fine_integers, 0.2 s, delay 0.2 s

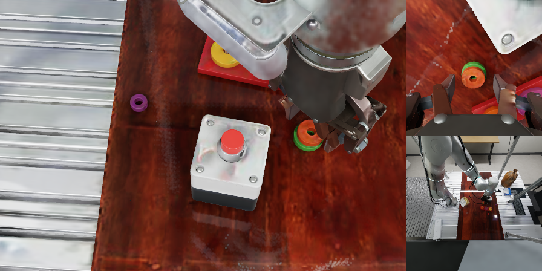R 495 -18 26, -9 -10 -99, 74 -67 0, 50. Camera 597 267 552, 3 -45 -89, -100 -7 0
49481,-1828,2642,28175,12529,-1918,4974

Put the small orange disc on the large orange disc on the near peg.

49352,-1848,2322,28179,12526,-1997,4496
